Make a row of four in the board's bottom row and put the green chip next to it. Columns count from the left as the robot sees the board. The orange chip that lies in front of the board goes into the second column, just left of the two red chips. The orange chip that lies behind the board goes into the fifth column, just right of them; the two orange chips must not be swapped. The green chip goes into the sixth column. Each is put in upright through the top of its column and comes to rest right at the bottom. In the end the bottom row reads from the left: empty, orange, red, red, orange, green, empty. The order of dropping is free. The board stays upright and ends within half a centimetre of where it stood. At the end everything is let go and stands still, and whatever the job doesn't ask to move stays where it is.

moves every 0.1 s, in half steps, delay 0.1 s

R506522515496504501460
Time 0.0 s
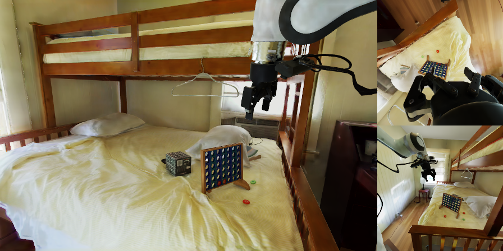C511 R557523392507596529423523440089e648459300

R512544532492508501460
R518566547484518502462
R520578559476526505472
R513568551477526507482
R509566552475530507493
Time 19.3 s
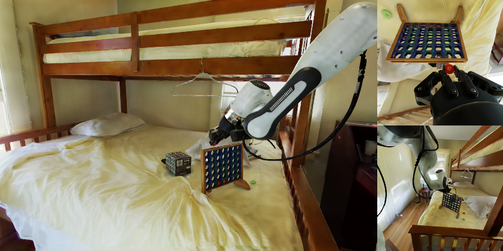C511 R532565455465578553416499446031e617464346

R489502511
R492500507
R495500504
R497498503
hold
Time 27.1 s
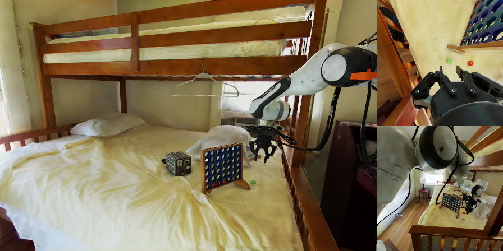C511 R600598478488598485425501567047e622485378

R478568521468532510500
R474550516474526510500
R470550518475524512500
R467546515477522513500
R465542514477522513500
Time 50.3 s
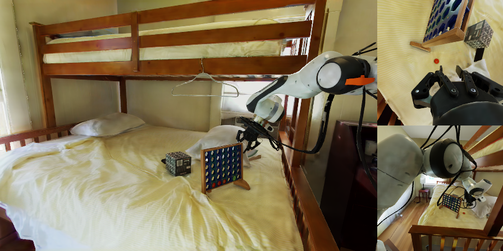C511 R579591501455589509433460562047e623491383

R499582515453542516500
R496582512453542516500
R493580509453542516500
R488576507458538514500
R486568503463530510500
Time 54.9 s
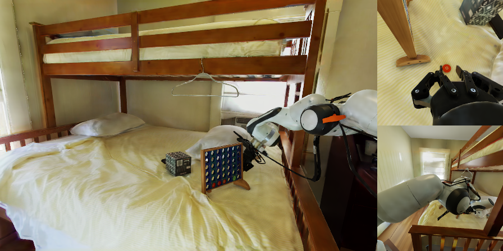C511 R574624504440580494470484594047e626524398

R490518497
R490520497
R491522499
R492520501499500498500
R494520502
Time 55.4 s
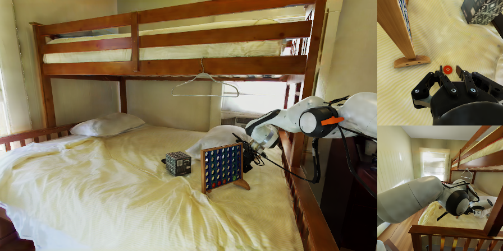C511 R573627504440580494470485594047e625527398

R497520503
R500518504
R500516504
R500514504
R501512504
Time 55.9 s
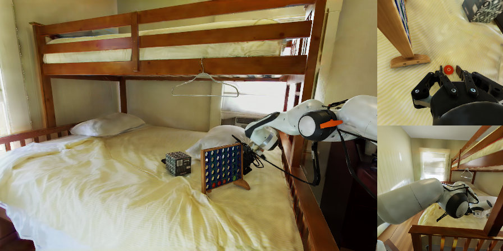C511 R572629504440580494470485594047e625530398

R501508504
R501508504
R501506502
R503508501
R502508499
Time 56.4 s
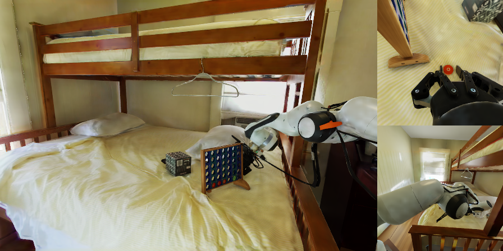C511 R572630504440579494470484594047e625531398

R502508499
R502508499
R502508499
R502508499
R502508499
R502508499
R504508499
R504508499
R504506499
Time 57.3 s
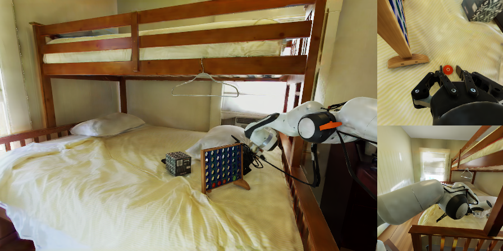C511 R572630504440580494470485594047e625531398

R504506499499500498460
R504506499499500498460
R504508499499500498460
R504508500501500497467
R504508500501500497470
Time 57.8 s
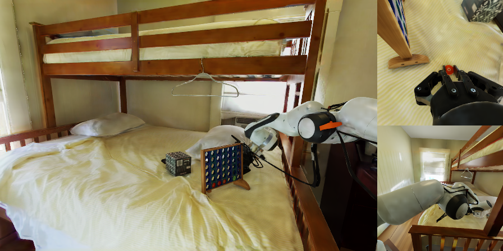C511 R572630504440579494471485594031e625531398

R504508500501500497470
R504508500501500497470
R504508500
R504508500
R504508500
R504508500
R504508500
R504508500
R504508500
R504508500
R504508500
R504508500
R504508500
R504508500
R504508500
R504508500
R511484500505496496490
R516458498509492495490
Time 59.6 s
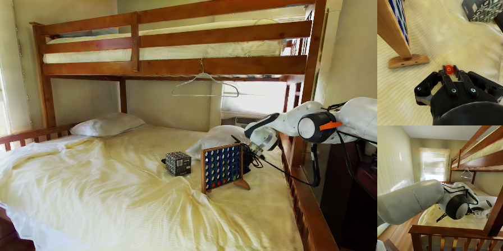C511 R572630504440580493470485594031e625531398

R520430497517482489490
R519402495527470487490
R512382487531464486490
R505372479533460485490
R499372470534458483490
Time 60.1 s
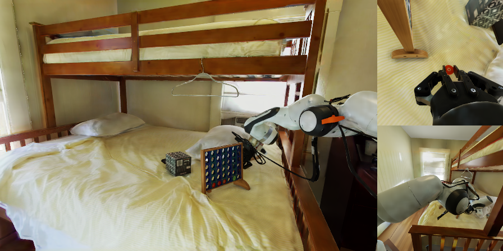C511 R574621507446584497457476587031e624524397

R499374464534458483490
R499374458534458483490
R499374453534458483490
R498372449534458483490
R496372446534458483490
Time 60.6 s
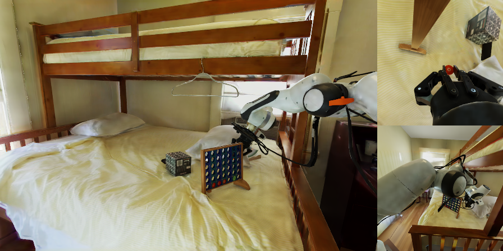C511 R572600507455589504435464567031e621506391

R493374443534458483490
R492376439534458483490
R490380435534458483490
R489386432534458483490
R487394428534458483490
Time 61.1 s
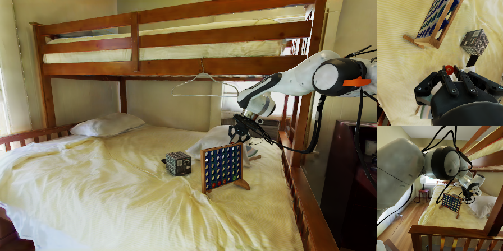C511 R567580503462591514417460539031e620490382

R487400426534458483490
R488410423534458483490
R487418421534458483490
R487428417534458483490
R487438415535458484490
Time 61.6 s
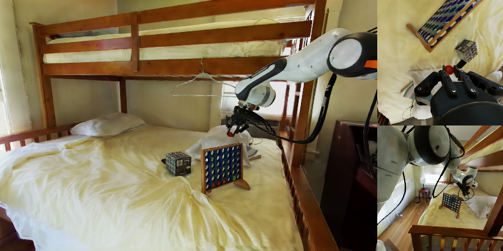C511 R561564497467591526407464509031e619478370

R488450413535458484490
R492458411534458483490
R495472410534458483490
R497480409534458483490
R500490412536458482490
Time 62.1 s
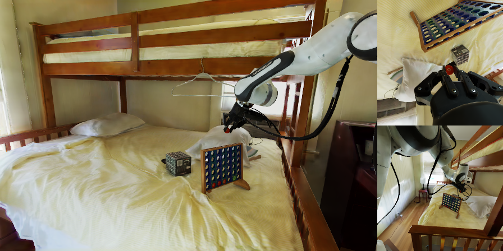C511 R554557487468587539406476476031e620469359

R503498413536458482490
R508508415534460483490
R513512422528466485490
R516512430525470486490
R522504445517480489490
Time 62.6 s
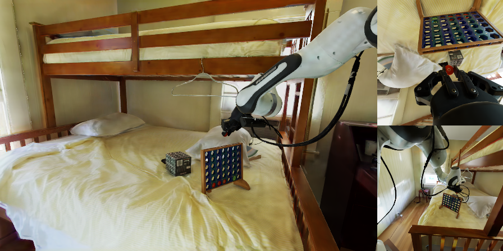C511 R551560478466581547412491453031e621466354

R523502455512486493490
R526498462509490495490
R525498465507492497490
R524500467506494498490
R524500467504496499490
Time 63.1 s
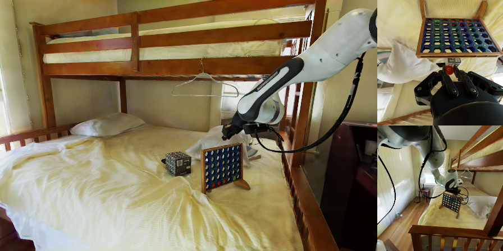C511 R550564474466580550416497446031e621465352

R524502467
R523498470504496499490
R522494474
R524490478
R523488482
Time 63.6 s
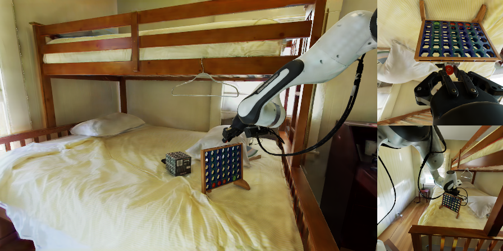C511 R550566472465579550417498444031e621465352

R523486482
R523486482
R523486482
R523486481
R523486481
R521486481
R523486481
R523486481
R523486482
R523486482
R523486481
R521486481
R521486481
R521486481
R523486481
R523486481
R521488481
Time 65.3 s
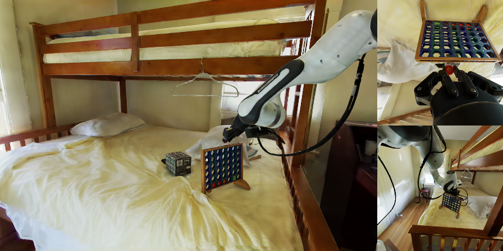C511 R551566471465579550417499444031e621465352

R518488485
R516490485
R517490487
R517490487
R517490487
R516494485
R518500485
R516502485
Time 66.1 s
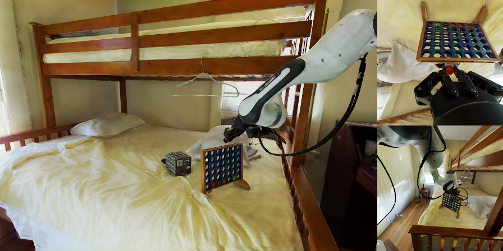C511 R552566471465579550417499444031e622465351

R513504489
R511504489
R510502492
R508500493
R509500495
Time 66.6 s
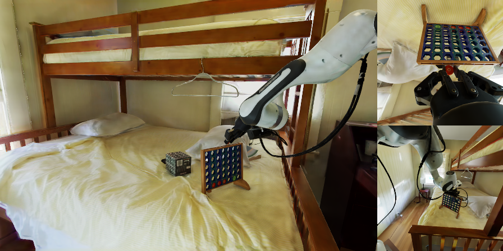C511 R553567470465579550417499444031e622465351

R509498495
R507498495
R507498495
R507498495
R507498495
R507498495
R507496497
R507496495
R505496496
R505496496
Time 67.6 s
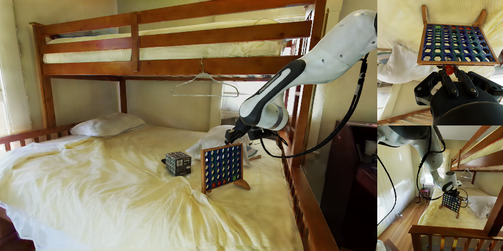C511 R553568469465579551417499444031e622465351

R505496496
R505496496
R503494497
R503494497
R503494497
R503494497
R503494497
R503494497
R503496497
R503498497
R503500497
hold
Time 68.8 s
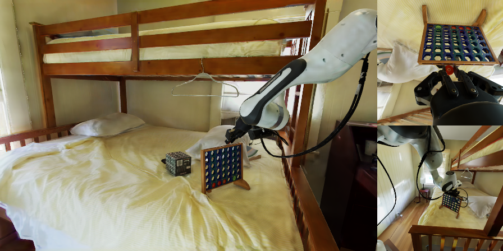C511 R554567469465579551417499444031e622464351

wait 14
R499506498
R499510498
R499510498
R501508502
R500504504
R500504504
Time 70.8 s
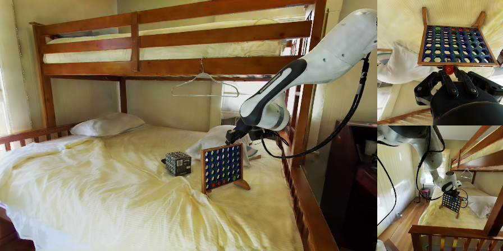C511 R554568468465579550417499444031e623464350

R500504504
R499504503
R499504503
R499504503
R499504503
R499504503
R499504503
R499504503
R499504503
R499504503
R500504504
R500504504
R500504504
R499504503
R499504503
R499504503
R499504503
R499504503
R499504503
R499504503
R499504503
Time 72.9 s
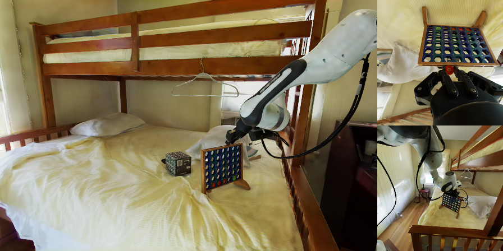C511 R554568469465579551417499444031e622464351

R497492503
R498480505
R498480505
R498480505
R497482503
R496484501
R496486500
R497490497
R498492494
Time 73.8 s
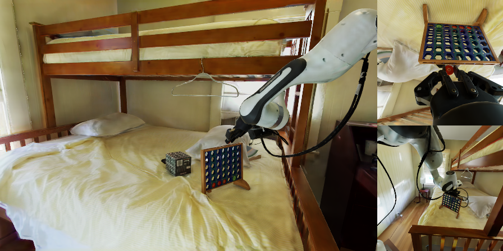C511 R554567470465578551417500444031e622464351

R500494494
R502496493
R502496493
R502496493
R502496493
R502496493
R502494495
R502494495
R502494495
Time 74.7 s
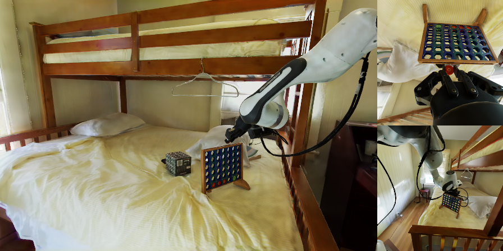C511 R553566470465579551417499444031e622464350

R502496495
R500498496
R500500496
R503500497
R503500497
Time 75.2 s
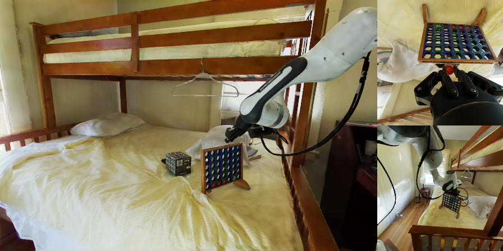C511 R553566470465579551417499444031e623464350

R503500497
R503500497
R503500497
R503502497
R503502497
R503504497
R503506497
R503510497
R503510497
R503512497
R501510497
R502510499
R502508499
R500508500
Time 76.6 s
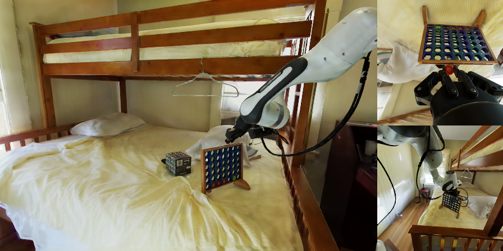C511 R554567469465579550417499444031e623464350

R500506500
R501506502
R501506502
R501506502
R501506502
R501506502
R501506502
R499504503
R499504503
R500502504
R500502504
R498500505
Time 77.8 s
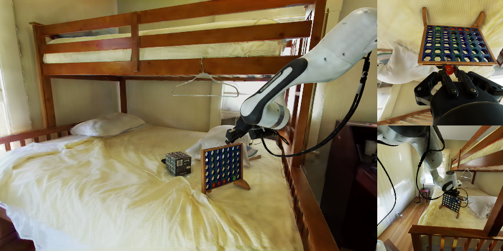C511 R554567468465579550417499444031e623464350

R498500505
R498500505
R498500505
R498500505
R498500505
R498500505
R500502504
R499502503
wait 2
